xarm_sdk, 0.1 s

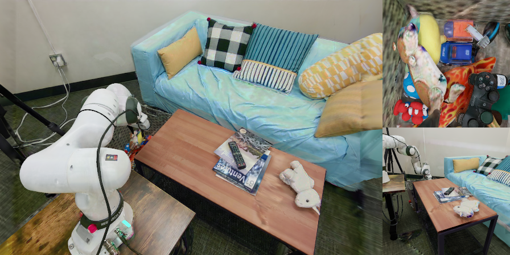R 506 442 281, 1 0 -100, 22 -97 0, 79. Camera -65 -383 1369, 57 37 -73, 56 -83 1
arm.set_servo_cartesian([506.0, 442.0, 280.9, -179.9, -0.3, 12.9])
arm.set_gripper_position(843)

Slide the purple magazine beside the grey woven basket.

arm.set_servo_cartesian([503.8, 439.1, 353.6, -179.9, -0.1, 12.7])
arm.set_gripper_position(847)
